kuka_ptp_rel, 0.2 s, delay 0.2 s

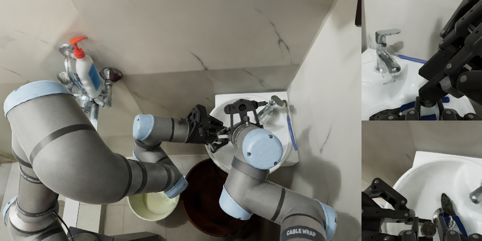R joints 78 -94 139 -159 -75 -29, 477 -159 126, 43 16 -89, 34 -94 -1, 28. L joints 49 -49 124 -223 -121 4, 470 -153 87, 21 -87 -45, -92 -33 21, 21. Camera 190 -133 904, 34 18 -92, 20 -97 -12

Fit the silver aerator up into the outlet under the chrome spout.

R: PTP_REL {A1 0.02, A2 0.08, A3 -0.03, A4 -0.05, A5 -0.01, A6 0.02}
R: GRIP(28.2)
L: PTP_REL {A1 0.00, A2 -0.11, A3 0.03, A4 -0.01, A5 -0.05, A6 -0.04}
L: GRIP(0.0)
